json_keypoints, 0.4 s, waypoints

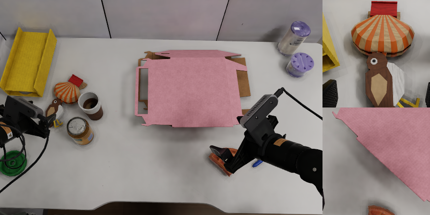R 225 -163 215, 49 51 -71, 72 -69 0, 96. L 342 360 78, 69 -33 -64, -46 -89 -4, 78. Camera 10 5 863, 40 -1 -91, 0 -100 1
{"right": {"points": [166.5, -224.0, 299.8, 183.6, -122.6, 215.0, 267.1, -202.9, 214.9]}, "left": {"points": [258.8, 399.9, 154.6, 319.5, 316.8, 75.7, 364.9, 403.9, 80.0]}}

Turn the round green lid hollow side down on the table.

{"right": {"points": [166.4, -223.8, 300.0, 183.1, -122.2, 215.3, 267.0, -202.7, 215.1]}, "left": {"points": [236.2, 439.3, 179.8, 293.9, 409.4, 67.2, 325.5, 496.8, 104.8]}}
